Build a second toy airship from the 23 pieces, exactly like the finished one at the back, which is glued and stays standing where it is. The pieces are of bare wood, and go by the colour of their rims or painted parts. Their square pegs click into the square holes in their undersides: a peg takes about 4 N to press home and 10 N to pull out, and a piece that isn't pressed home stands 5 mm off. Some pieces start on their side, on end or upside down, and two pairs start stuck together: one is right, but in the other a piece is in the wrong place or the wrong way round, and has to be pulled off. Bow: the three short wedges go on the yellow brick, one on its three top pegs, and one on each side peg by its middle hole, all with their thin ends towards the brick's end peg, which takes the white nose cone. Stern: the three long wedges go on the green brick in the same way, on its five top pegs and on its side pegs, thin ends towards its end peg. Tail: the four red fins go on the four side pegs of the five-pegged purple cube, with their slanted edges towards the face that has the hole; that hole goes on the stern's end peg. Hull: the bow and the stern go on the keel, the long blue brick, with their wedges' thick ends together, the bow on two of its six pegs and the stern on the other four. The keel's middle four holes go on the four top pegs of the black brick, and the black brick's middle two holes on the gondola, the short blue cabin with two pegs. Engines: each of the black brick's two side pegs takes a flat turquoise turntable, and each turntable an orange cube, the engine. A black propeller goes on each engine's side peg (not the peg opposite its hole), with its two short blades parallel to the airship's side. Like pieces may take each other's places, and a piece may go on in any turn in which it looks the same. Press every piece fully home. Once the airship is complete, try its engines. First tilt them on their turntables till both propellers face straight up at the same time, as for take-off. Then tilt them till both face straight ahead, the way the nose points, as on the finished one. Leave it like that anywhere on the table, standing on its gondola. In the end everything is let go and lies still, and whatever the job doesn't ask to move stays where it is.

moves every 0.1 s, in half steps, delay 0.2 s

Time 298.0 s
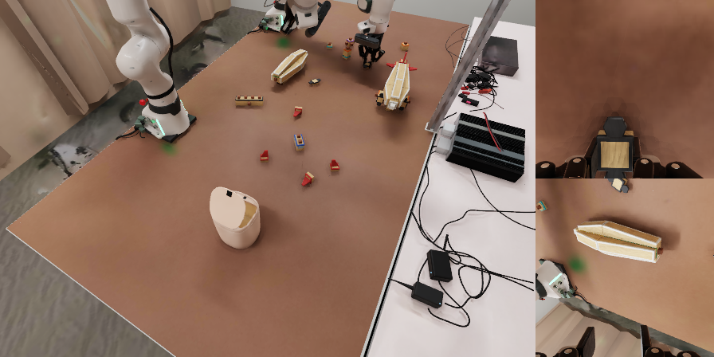C551 R515624533481574565449549429044e413544492 L625710601500600500426500567031e578573684

L499498502500500500469
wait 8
L499482502
L499468502
L494430498
L486400495502496501490
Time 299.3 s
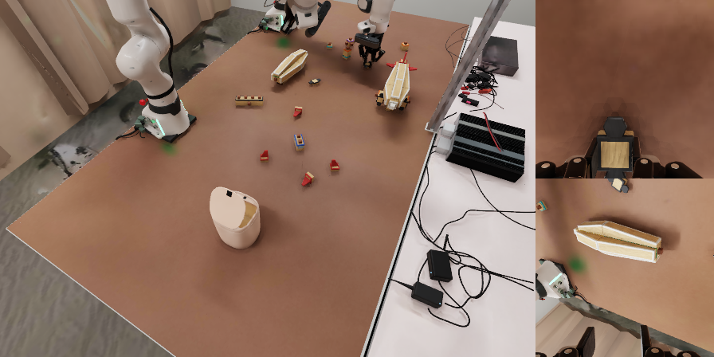C551 R515624533481574565449549429044e413544492 L626709601500600500426500567031e577572684

L447394468502468504490
L411400438502442507490
L383428412501422508490
L368454396501414508490
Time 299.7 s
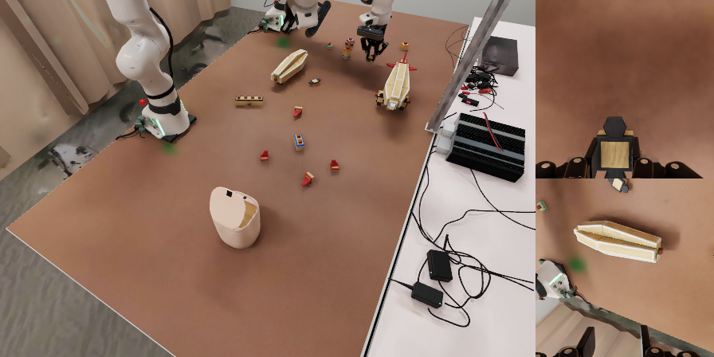C551 R515624533481574565449549429044e413544492 L625697598503600500421503561031e573568685

L368476389501410508490
L377490388501406508490
L384502385501406508490
L387512380501404508490
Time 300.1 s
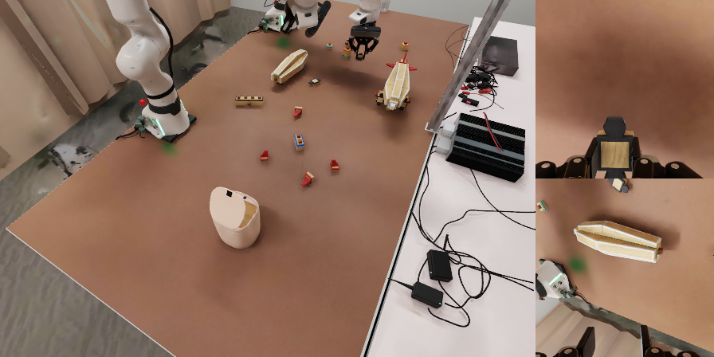C551 R515624533481574565449549429044e413544492 L606689582503600499402503520031e563565679

L388526379501404508490
L390536377501404508490
L393552380500406510490
L396562382502406511490
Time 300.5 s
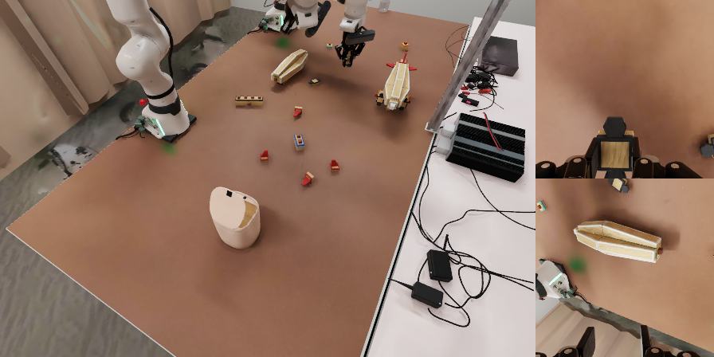C551 R515624533481574565449549429044e413544492 L587687565504600499405503470031e556568669

L422584407503428510490
L447602428504448508490
L475598456504470508490
L494588475503484510490
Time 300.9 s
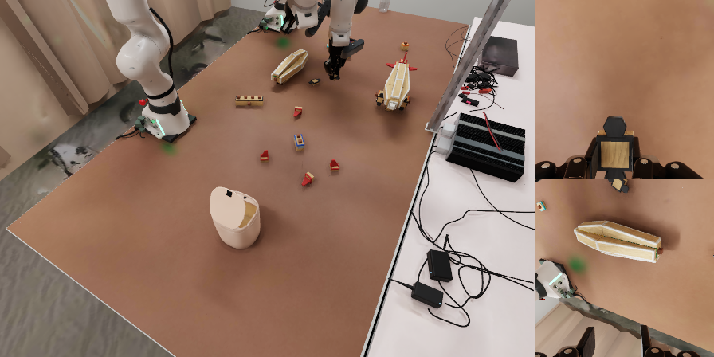C551 R515624533481574565449549429044e413544492 L571694550503600499426501433031e549577658

L503564482501492508490
L505544486500494507490
L501530488500496507490
L497524490500496507490
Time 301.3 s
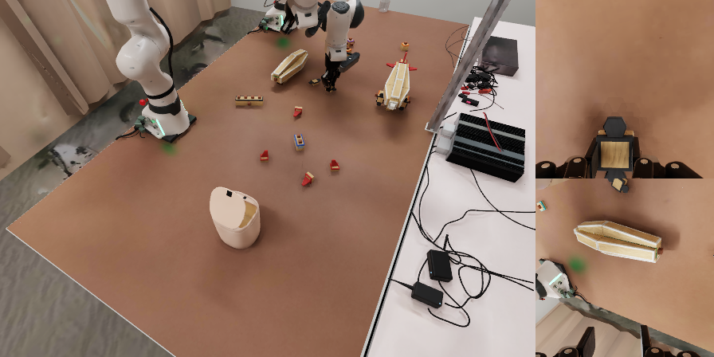C551 R515624533481574565449549429044e413544492 L569706547503600500431502427031e548585653

L494522491500496507490
L494524491500496507490
L494524491500496507490
L494524491500496507490
L496522492500496507490
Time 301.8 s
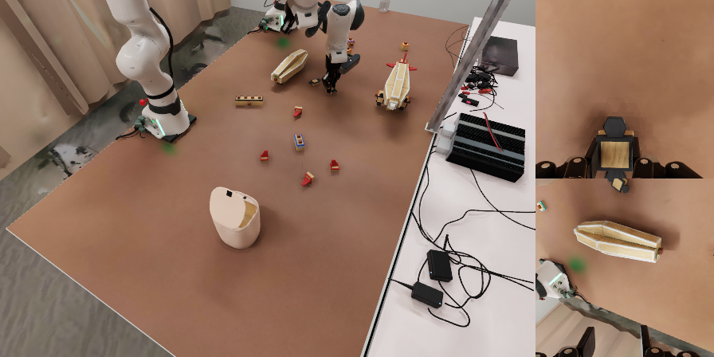C551 R515624533481574565449549429044e413544492 L570707547503600500432502427031e549587652

L496520492500496507490
L498518493500498507490
L498512493
L500506497
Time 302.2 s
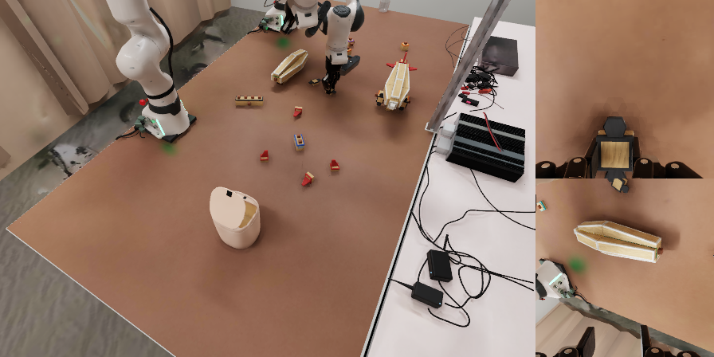C551 R515624533481574565449549429044e413544492 L569709546501600500433501426031e549588651

hold
hold
L499500504
L499500504
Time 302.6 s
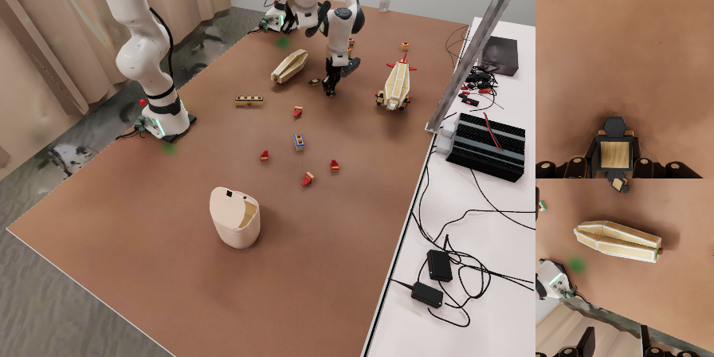C551 R515624533481574565449549429044e413544492 L569710545500600500434500425031e549590651

L499500504
L499500504
L499500504
L499500504
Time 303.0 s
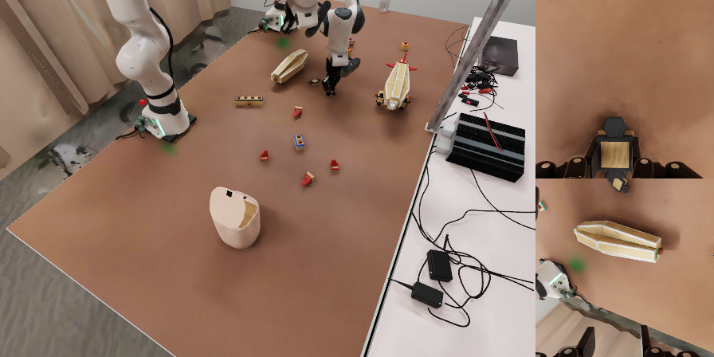C551 R515624533481574565449549429044e413544492 L569710545500600500433499426031e549590651

L499500504
L499500504
L500498503500500500514
L499498502500500500514
L499498502500500500514
L499496502500500500508
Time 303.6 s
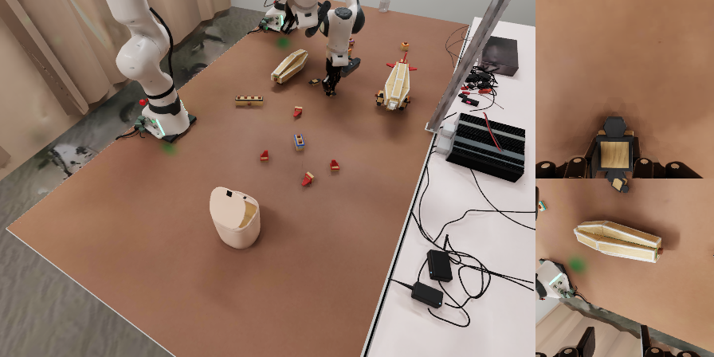C551 R515624533481574565449549429044e413544492 L569710545499600500433499426034e549590651

L497482500
L494468501
L494430501
L496396502
R505510506501500498505 L515366534
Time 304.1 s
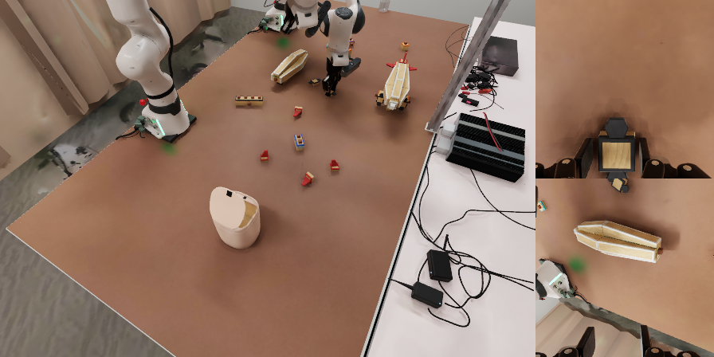C551 R515624533481574565449549429044e413544492 L569709545499600500433499426045e550589651

R513520512501500498505 L532352567
R528546529496494492500 L550366610
R546570545492490487500 L561384646
R565600566482474474500 L564406668
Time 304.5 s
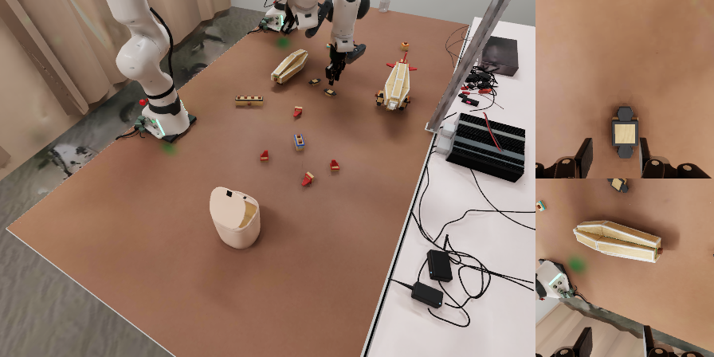C551 R516625533481574565449549429049e415544493 L573693547499600499433499426045e549580656

R578620579472462464500 L562418677
R588630586464452458500 L560426677
R594628591462446454500 L559428672
R598626589461442456500 L558428666
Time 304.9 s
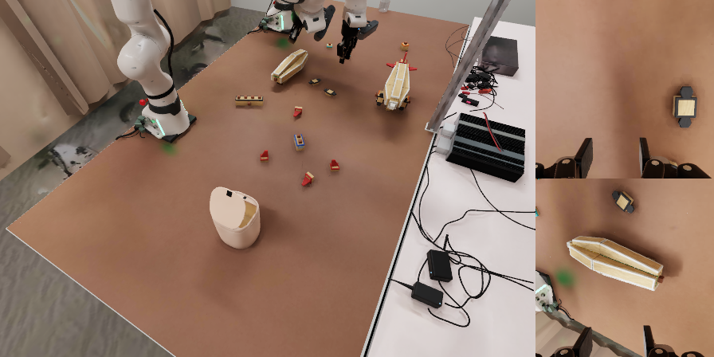C551 R524639541484582556464547420049e422547494 L586679567498600501433500426045e551564671

R601624586460440460500 L560428663
R600626583459436464500 L555432644496498495500
R603628582460434467500 L548436629496498495500
R598634579459434472500 L530450597
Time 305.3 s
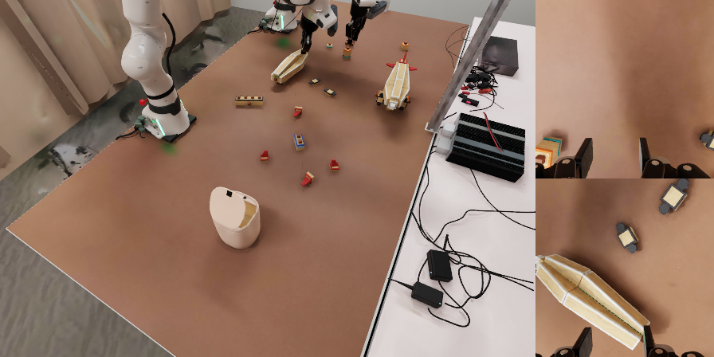C551 R536659554490594531499531405049e436554500 L597669590498600501433499426045e548553686

R596640575458434473500 L516460575
R576630555467450480500 L516478552500498497505
R560616540478464486500 L521492538498496499505
R543584520489480492500 L550506540498482499500
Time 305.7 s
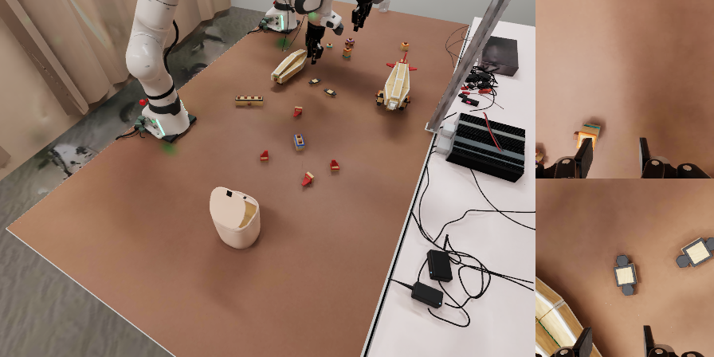C551 R547680565496600507533508406049e451567510 L604662604499600500433500426045e545548695

R534554505495488494500 L576514545498468499500
R526526499498492493500 L597520548498442499500
R520510500499494494500 L608524543498422499500
R515500504499494494500 L610524533498412496500
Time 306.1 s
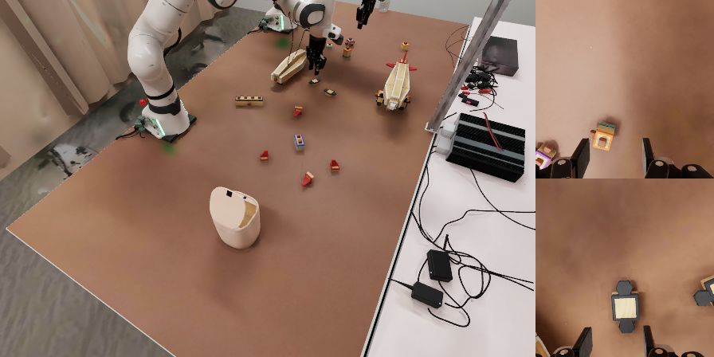C551 R551695568498600500542501409049e458578516 L611663610499600501440500420050e546548697

R512498507499494494500 L611522526498408496500
R511496506499494494500 L610520520498404496500
R511498506499494494500 L613518520498404496500
R511498506499494494500 L614516521498404496500
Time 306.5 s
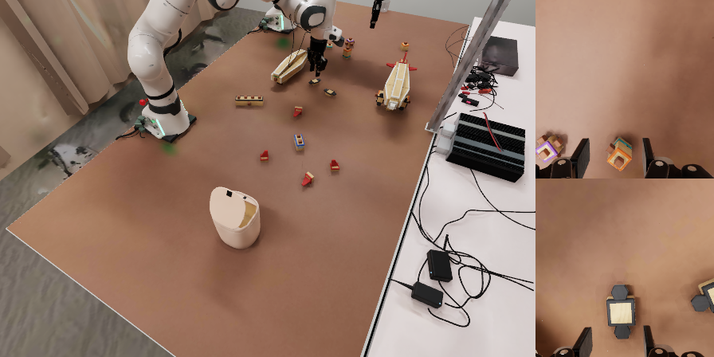C551 R552696568498600500542501409049e458579516 L626667619498600501479501402050e551550696

R511498506499494494500 L616516522498404496500
R508498506499494494500 L616518522498404496500
R504500505 L615518524500404497500
L615520524500404497500
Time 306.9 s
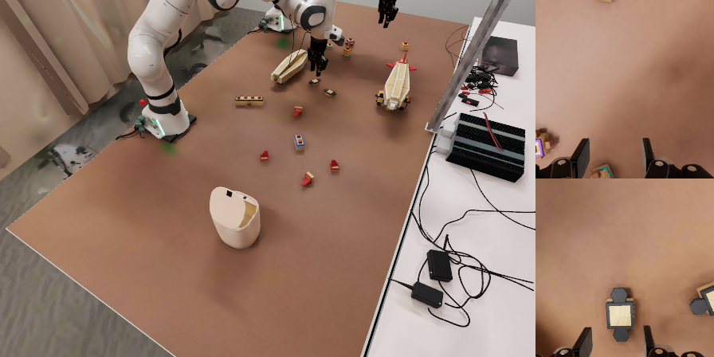C551 R553696568499600500543500410049e458579516 L642670625498600500527501404050e557553693

L614520525501404498500
L609522524501404498500
L606522525501404498500
L602524524504404498500
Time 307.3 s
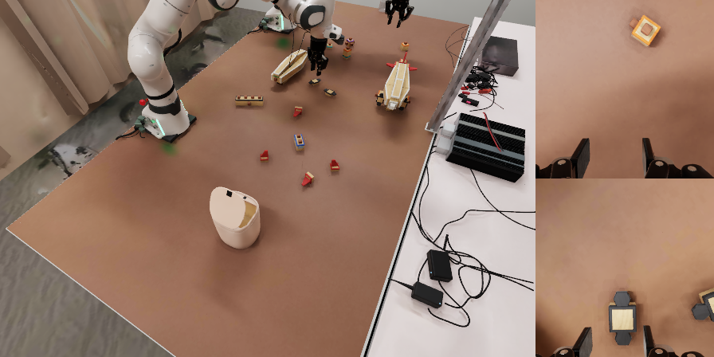C551 R553696569501600500545499410049e458580516 L657673630499600499569500428050e564559690

L599526524503404500500
L598532523503404500500
L598538523503404500500
L586556519504420498500
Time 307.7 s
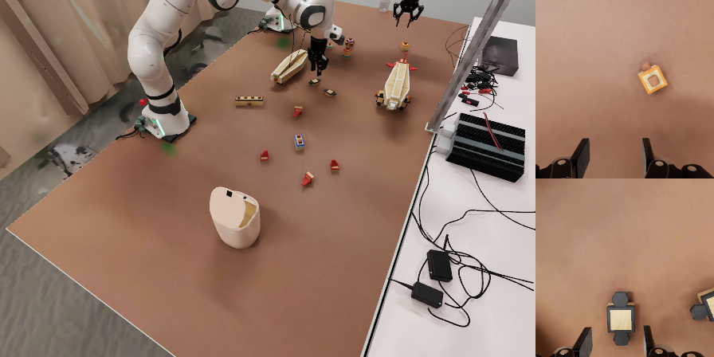C551 R554696569501600499545499410049e458580516 L671677635499600499595501469050e571566686

L572572514504438498500
L549570504504462498500
L534560498502478497500
L526538495502488494500
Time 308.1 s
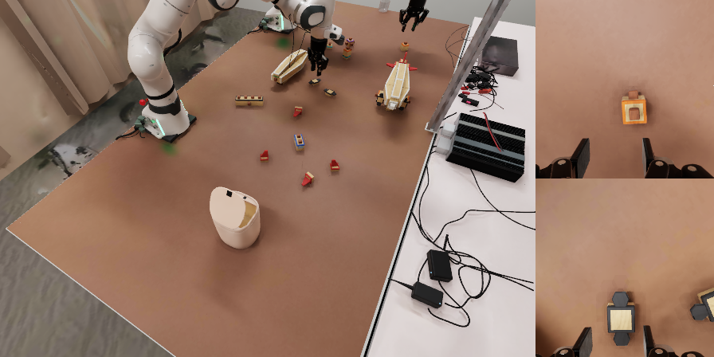C551 R554696569501600499545499410049e458580516 L680686639498600499600502507050e578574683

L522520494500492493500
L519504494500492493500
L519496494500494493500
L518494496502494494500
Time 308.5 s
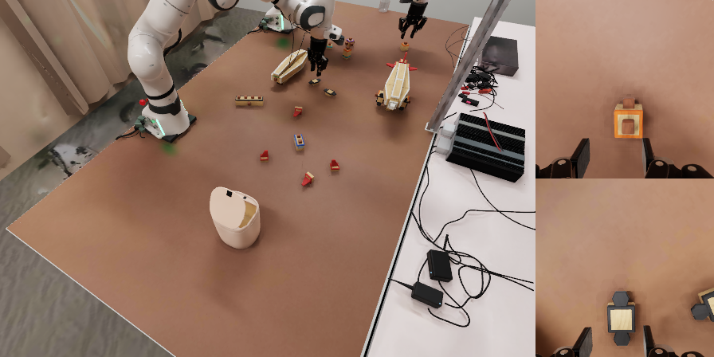C551 R553697569501600499545499411049e458580516 L682694640497600500599503511050e581579681

L518494496502494494500
L515494496502494494500
L515496496502494494500
L514496498501494496500
L510498500
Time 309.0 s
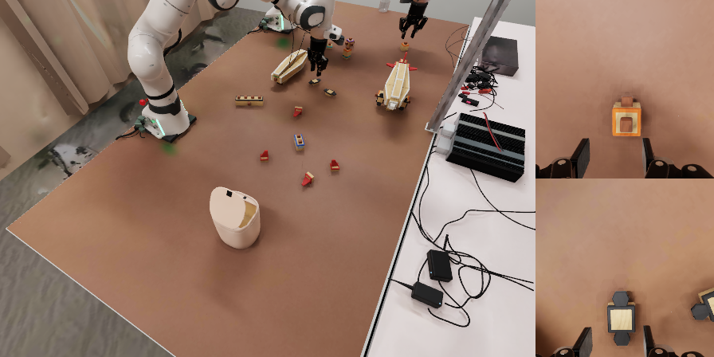C551 R553697569501600499545499411049e458580516 L683693639498600499599502512050e581580681

L507500500
hold
hold
hold
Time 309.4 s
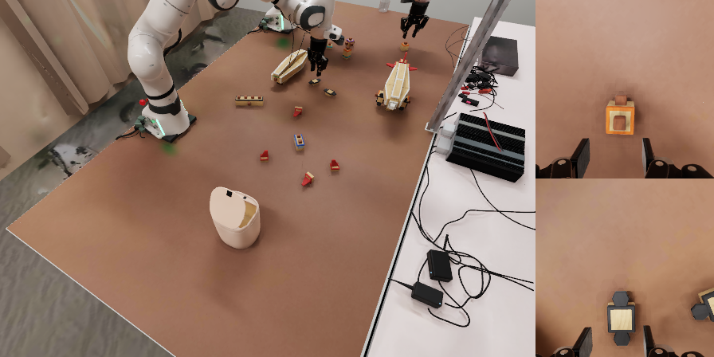C551 R553697569501600499545499411049e458580516 L684693639500600500599500514050e581580681

hold
hold
R498514499
R500530497
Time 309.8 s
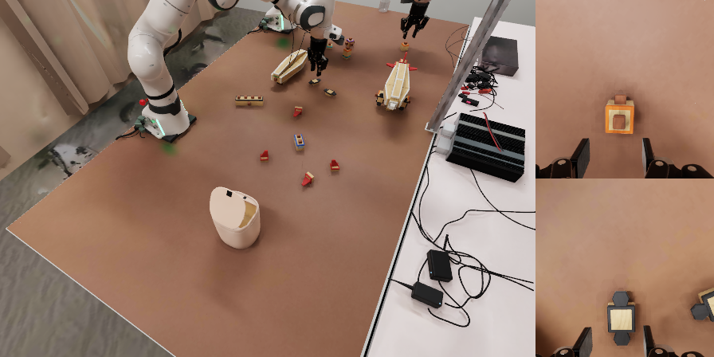C551 R553696569501600499545499411049e458580516 L684693639500600500599500514050e581580680

R500546497
R504556498
R507560500
R510560503
R512552504
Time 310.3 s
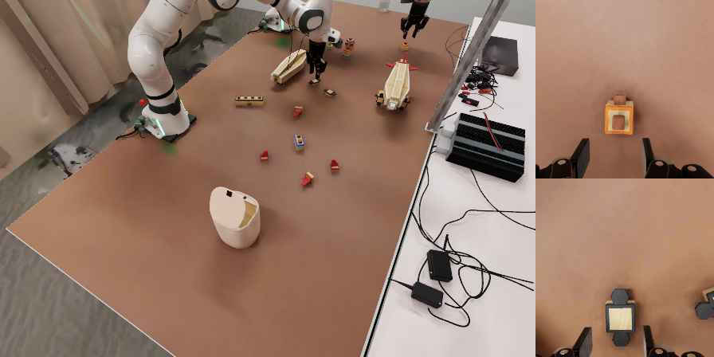C551 R552700568501600499545499411049e459580516 L684693639500600500599500514050e581580680

R512544504
R514530505
R514520505
R515514506
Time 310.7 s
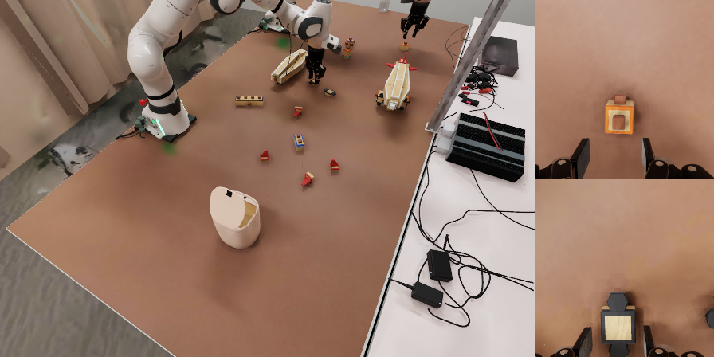C551 R551707568500600500545499411049e460583517 L684693639500600500599500515050e581580680

R515512506
R515512506
R515512506
R514512505
R514510505
R511508506
R506504505
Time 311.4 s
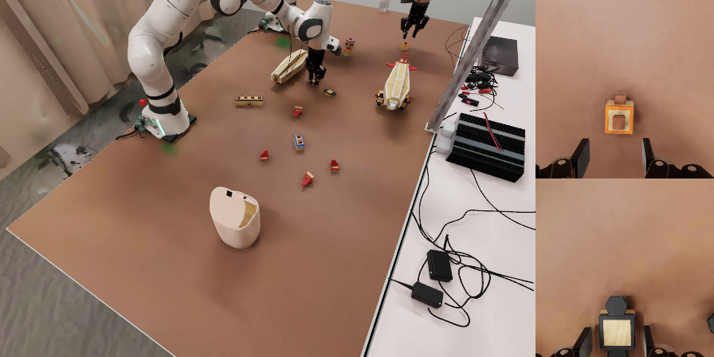C551 R552708568501600500545499411049e461584517 L684693639500600500599500515050e581580680

hold
hold
R497496498
R495496496
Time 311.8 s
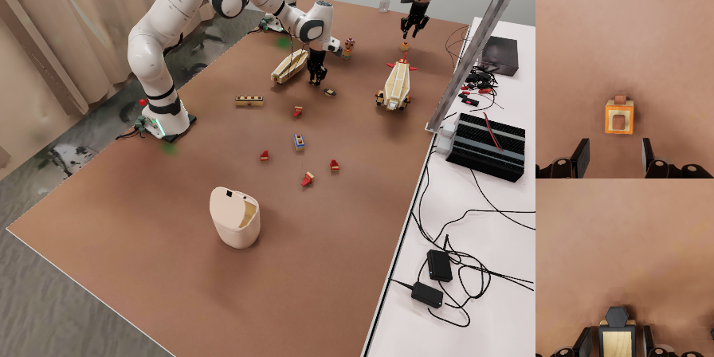C551 R554709569501600500545499411049e462586517 L684693639500600500599500515050e581580680

R495496496
R495496496
R495496496
R495496496
R495496496
R495496496
R497496498
R497496498
R497496498
R497496498
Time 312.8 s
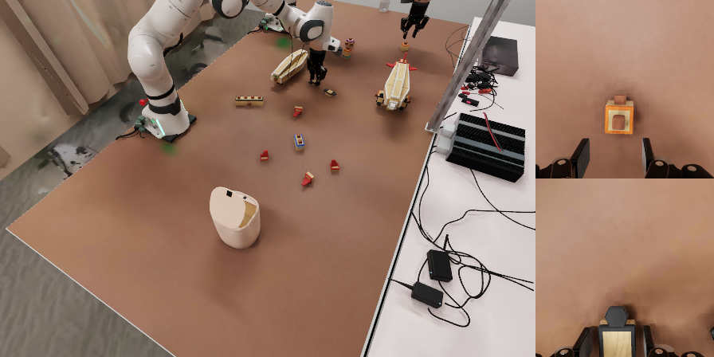C551 R554709569501600499544499410049e462586518 L684693639500600500599500515050e581580680

hold
R497500498502502501460 L496504505500502500500
R497502498502502501460 L497508510
R497502498502502501460 L496512515500504500500
R497502500502500501469 L496516519
